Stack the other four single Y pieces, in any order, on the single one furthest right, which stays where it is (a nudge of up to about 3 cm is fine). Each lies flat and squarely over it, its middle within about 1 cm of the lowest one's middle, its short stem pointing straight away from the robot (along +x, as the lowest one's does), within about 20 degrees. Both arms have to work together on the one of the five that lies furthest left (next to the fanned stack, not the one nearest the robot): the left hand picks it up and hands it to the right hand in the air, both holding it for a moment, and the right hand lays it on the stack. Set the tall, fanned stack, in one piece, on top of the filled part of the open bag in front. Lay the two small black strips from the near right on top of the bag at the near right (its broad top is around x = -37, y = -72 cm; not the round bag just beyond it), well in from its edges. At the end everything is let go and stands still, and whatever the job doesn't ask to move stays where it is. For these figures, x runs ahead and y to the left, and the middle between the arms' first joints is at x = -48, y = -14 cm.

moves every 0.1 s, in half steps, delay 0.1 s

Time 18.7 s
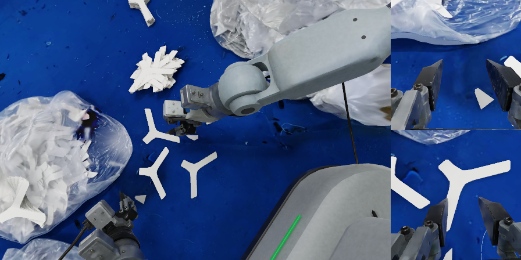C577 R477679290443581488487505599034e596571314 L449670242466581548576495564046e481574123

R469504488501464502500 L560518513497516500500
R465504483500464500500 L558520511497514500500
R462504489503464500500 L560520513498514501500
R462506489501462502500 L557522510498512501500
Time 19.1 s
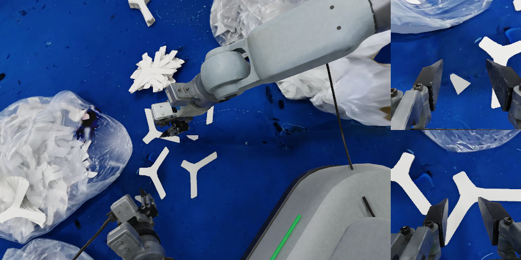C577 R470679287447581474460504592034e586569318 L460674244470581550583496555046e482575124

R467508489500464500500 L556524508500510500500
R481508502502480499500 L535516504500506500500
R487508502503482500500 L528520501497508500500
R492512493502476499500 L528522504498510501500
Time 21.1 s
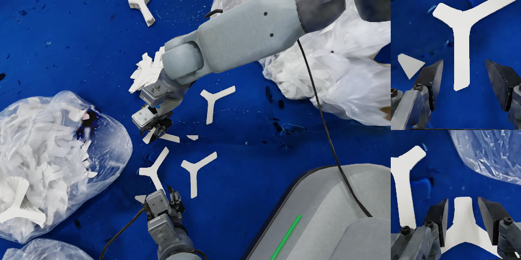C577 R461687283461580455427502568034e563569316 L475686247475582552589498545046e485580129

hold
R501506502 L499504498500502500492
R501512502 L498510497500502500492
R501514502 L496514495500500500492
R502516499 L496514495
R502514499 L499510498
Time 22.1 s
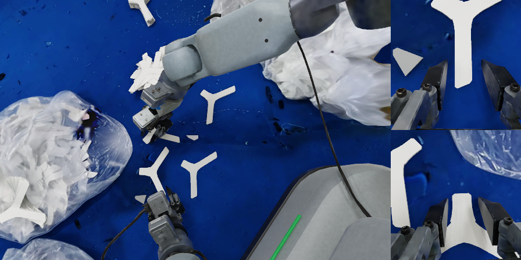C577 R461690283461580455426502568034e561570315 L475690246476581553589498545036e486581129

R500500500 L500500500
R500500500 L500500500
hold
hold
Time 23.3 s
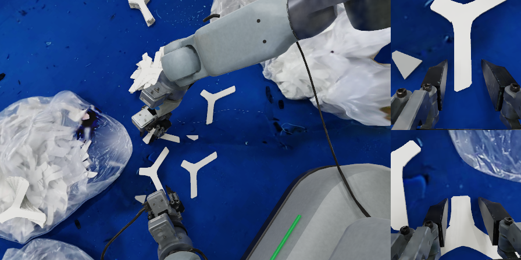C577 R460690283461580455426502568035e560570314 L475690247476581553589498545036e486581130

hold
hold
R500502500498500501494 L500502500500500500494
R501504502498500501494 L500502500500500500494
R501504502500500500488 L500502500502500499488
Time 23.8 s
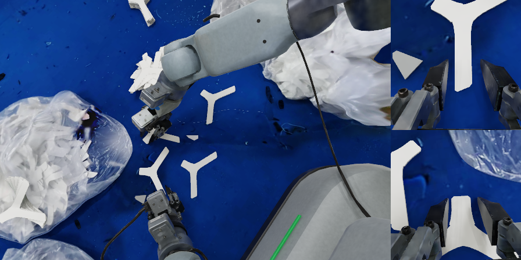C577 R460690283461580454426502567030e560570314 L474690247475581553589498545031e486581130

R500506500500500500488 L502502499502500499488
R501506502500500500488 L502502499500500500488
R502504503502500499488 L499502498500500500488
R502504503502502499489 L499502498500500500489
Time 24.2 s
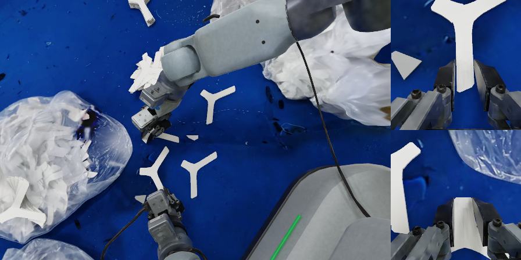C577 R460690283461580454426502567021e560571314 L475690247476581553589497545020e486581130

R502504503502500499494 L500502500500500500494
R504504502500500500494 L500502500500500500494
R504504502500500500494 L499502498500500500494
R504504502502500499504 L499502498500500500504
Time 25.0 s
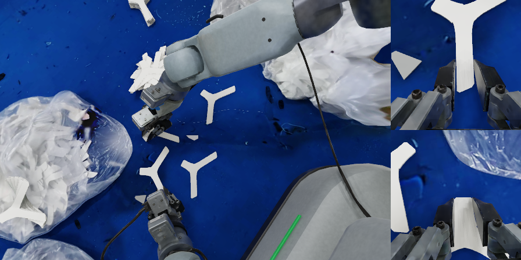C577 R461689285458581459432502573021e564570315 L475690247476581553589497545019e486581130

R508450497497534502500
R523464508497534502500
R532474519497534502500
R543484528498534501500
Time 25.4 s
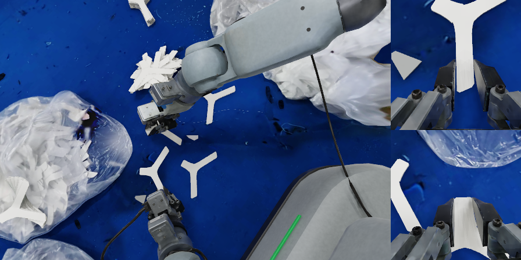C577 R464681288448580471454502589021e579569318 L475690247476581553589497545019e486581130

R548490534498534501500
R549494536498536501500
R549498536498536501500e568506481
R548498534498534501500
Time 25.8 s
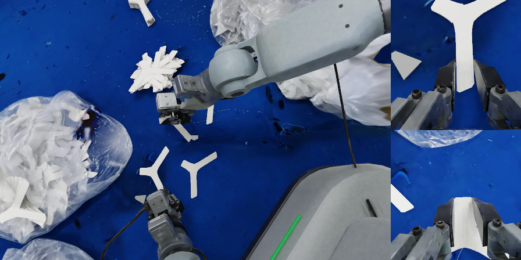C577 R475680297441580487481501598021e595569317 L475690247476581553589497545019e485581130

R547498537498536501500
R549498539498536501500 L501474502500514500500
R547498537498536501500 L504446502500528500500
R547498540498536501500 L503436520502532503500
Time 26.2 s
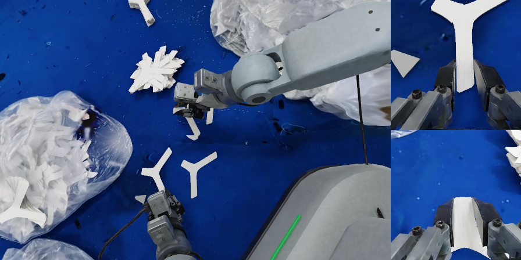C577 R484680305440580501504502600021e604569313 L476688245480582554592497538019e483579129

R546496538498536501500 L511442539504532502500
R551498542500536500500 L522458553503532500500
R552498543500536503500 L524468562503532500500
R548502541500532503500 L530478570503530500500
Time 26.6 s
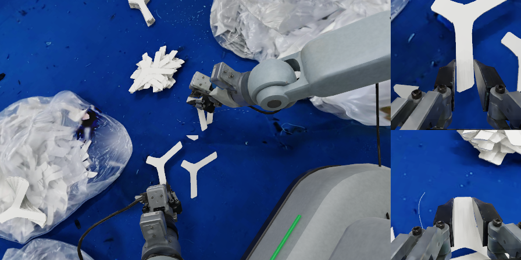C577 R494680313442580517530502595021e612569310 L479679252493582557599497516019e474575130

R539508533500528500500 L524490562501524502500
R529506526500524500500e518512474 L518496551501520502500
R515512514498516501500e511516474 L514498542500516500500
R510520510498510501500 L511498534500514500500
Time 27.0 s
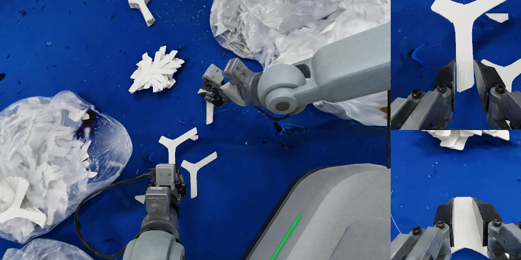C577 R502681319446580527547502588021e616570306 L484677263503581558600497499019e470576138

R508522511500508500500 L509498528501512502500
R507518510500506500500 L507498522501508502500
R504514509501506502500 L508498517500506500500
R504512509 L508498517500506500500e481494522
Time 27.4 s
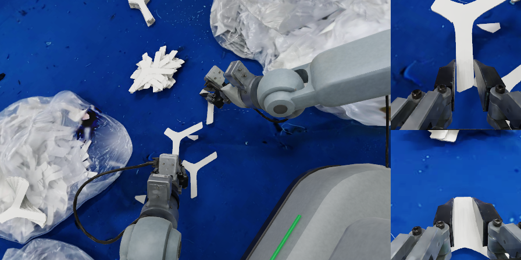C577 R503685321447580529551503586021e616572303 L486677268508581558600497491019e468577144

R505512506500504500500 L505498516501506502500e480492523
R502508506 L502496516501506502500
R500508503 L502498509
R498510504 L499498506
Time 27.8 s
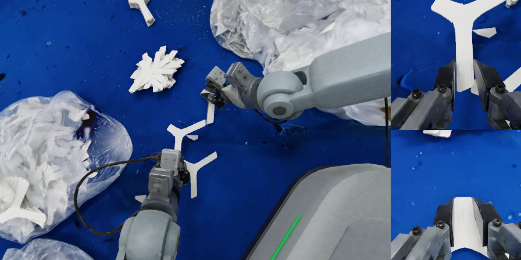C577 R504687321448580530553502585021e616573303 L487677270509581557599497488019e465576147

R497506502
R497502502 L502496503
L502496503
L501496502
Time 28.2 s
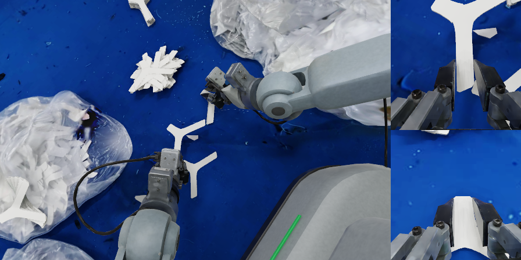C577 R504688322448580530553502585021e615574302 L487677270510581557599497487019e465576147

L501496502
L502496503
L501498502
hold
hold
L501496502
L501496502
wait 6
R500500500500502500515
R500500500500502500515
R501500502500502500511
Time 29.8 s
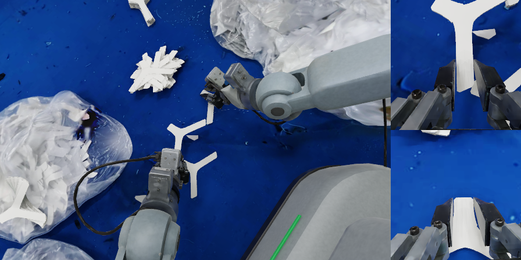C577 R504688322448580530553503585028e615574302 L487677270510581557599497487019e465576147

hold
hold
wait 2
R502480499500484500500
R500460497500468500500
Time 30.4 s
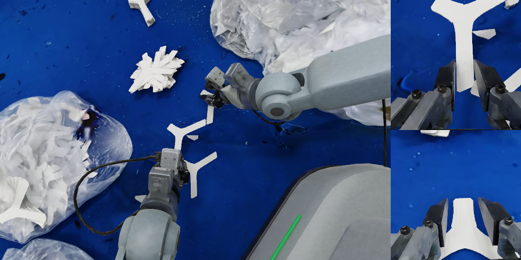C577 R504688321447580529552503585035e616573303 L487677270510581557599497487019e465576147

R502456499502464499500
R498460487502464499500
R499466476499462498500
R500468473499462498500
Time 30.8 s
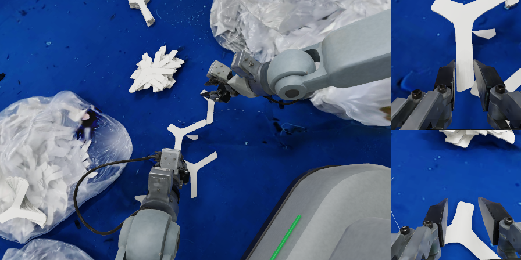C577 R504680320442580515529503596035e619564311 L487677270510581557599497487019e465576147

R499470466502464499500
R499472456502464499500
R501474444499462498500
R501474442500462500500
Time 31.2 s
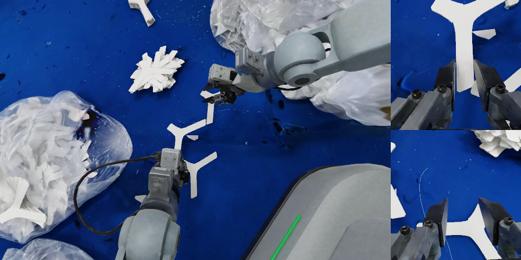C577 R504674312440580499502502600035e620557316 L487676270510581557599497487019e465576147

R499478438500464500500
R499484438499466498500
R499490461499478498500
R499494471502478499500
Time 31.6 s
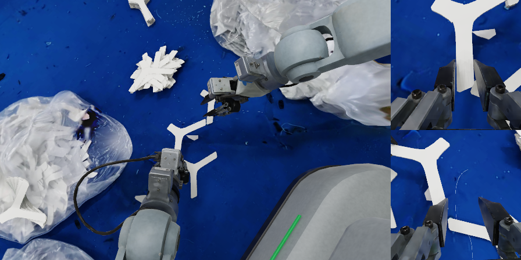C577 R503670300442580485478503598035e619554319 L487676270510581557599497487019e465576147

R499498466502472499500
R498498474499480498500e493506500
R494506485500488500500
R492512489502492499500
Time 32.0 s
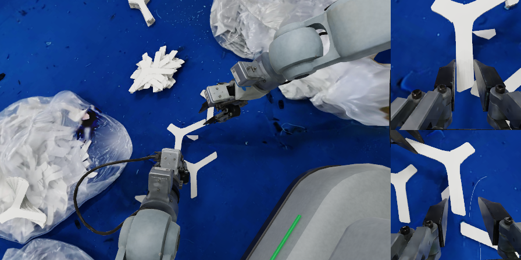C577 R502669294445580476463503593035e617554320 L487676270510581557599497487019e465576147

R493514488500494500500
R494512489500494500500
R497512492
R494510492499494498500
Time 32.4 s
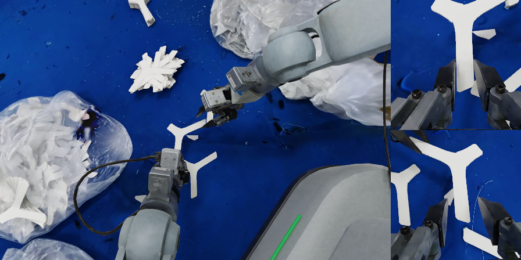C577 R501671292446580474460502591035e615557319 L487676270510581557599497487019e465576147

R497512490500494497500
R496508495
R499504496
R503504500
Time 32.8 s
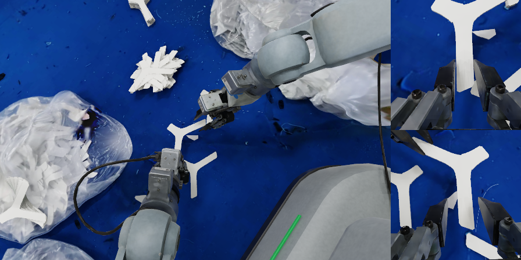C577 R499673290447580473457503590035e613558319 L487676270510581557599497487019e465576147

R504504502
R503502500
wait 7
R501508502
R502512503
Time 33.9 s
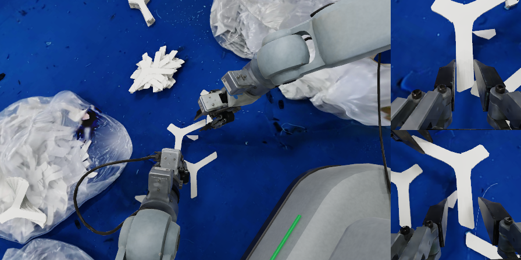C577 R500673291448581473457502590035e613558319 L487676270510581557599497487019e465576147

R501516504
R502516503
R502516503
R501512502
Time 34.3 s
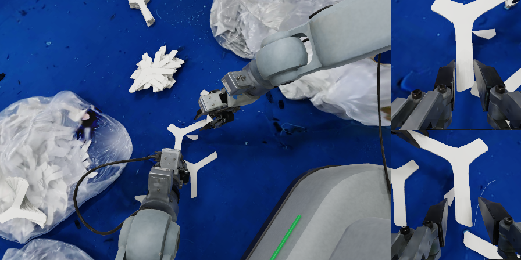C577 R500676292447581473457502590035e612559319 L487676270510581557599497487019e465576147

R502508499
hold
hold
hold
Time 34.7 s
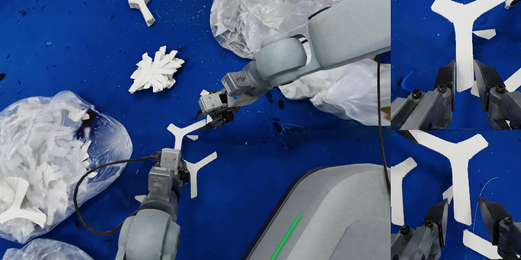C577 R500677292447581473457502590035e612560318 L487676270510581557599497487019e465576147

R499500498498500501494
R500500500498500501494
R502502499500500500488
R502502499500500500488
R502500499500500500488
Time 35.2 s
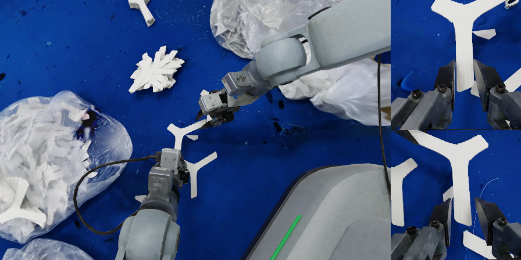C577 R500677292447580473457502590025e612560318 L487676270510581557599497487019e465576147

R500500500500500500488
R501500502500500500490
R501500502500500500494
R501500502500500500494
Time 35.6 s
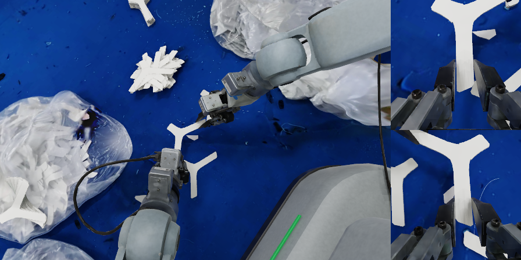C577 R500677292447580473457502590019e612560318 L487676270510581558599497487019e465576147

R501500502500500500494
R501500502500500500504
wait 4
L500502500500500500517
L500502500500500500517
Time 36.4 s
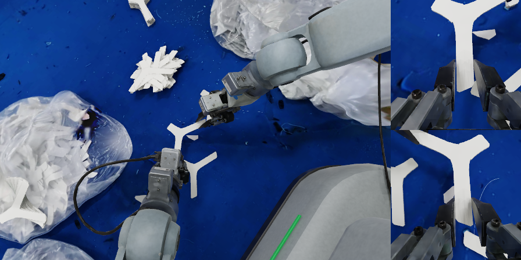C577 R500677292447580472457502590019e612560318 L487676270510581558599497487021e465576147

L500500500500500500512
hold
hold
hold
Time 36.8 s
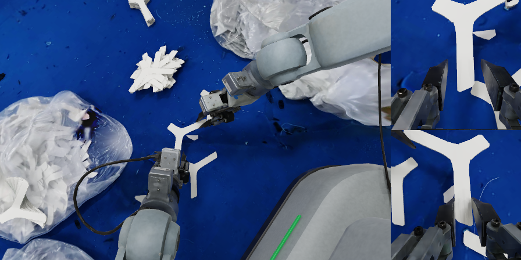C577 R500677292447580473457502590019e612560318 L487676270510581558599497487035e465575146

hold
L497478482
L495454464
L497448465
R517502522 L513474478504498499500
R536504545 L524502479504494499500
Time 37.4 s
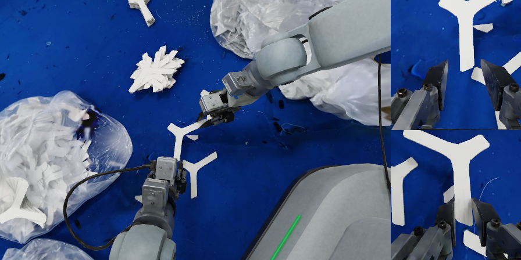C577 R500677292447580472457503590019e612559319 L486669265509581558599498488035e463572140

R547506563 L530518473502494499500
R546506558 L528518474504494499500e508500484
R546506558 L525518474504494499500e508498484
R546506558 L529522471502494499500
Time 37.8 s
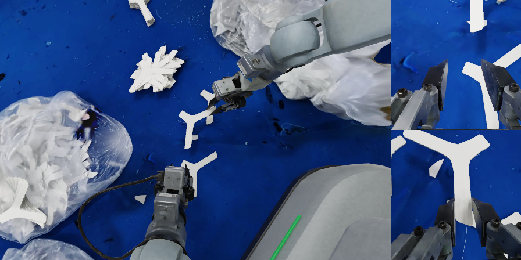C577 R509678303447580472456502590019e616555320 L490672260506579561600498493035e466572136

R544506559 L528520474502494499500
R544508559 L528522474502494499500
R546508558 L524522472502494499500
R537522550 L521526474502494499500
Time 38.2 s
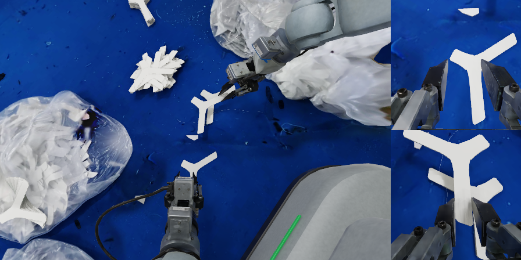C577 R518679314447580472456503590019e618551321 L495675256503578563600498497035e469573133

R527534537 L518526477503494500500
R518534524 L516524481503494500500
R516528518500500500500 L516520485
R512520513e497518490 L510514490500498500500
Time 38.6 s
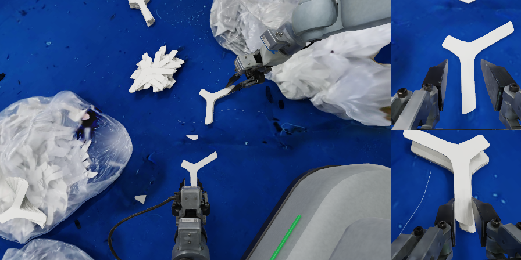C577 R523685321447580473457502590019e617552321 L498679252500576565600498501035e472574131

R506514505e500514490 L506516495
R498506501 L506520495
R496504498 L505520496
R496502498 L505518496
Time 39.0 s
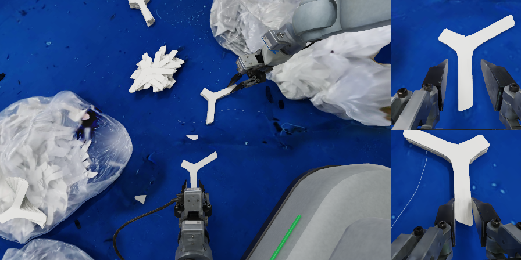C577 R525687323447580473457502590019e617555320 L498683251500576565600499502035e474575131

R496502498 L508516497
R496502498 L506518495
R496502498 L506516495
R496500498 L505510496
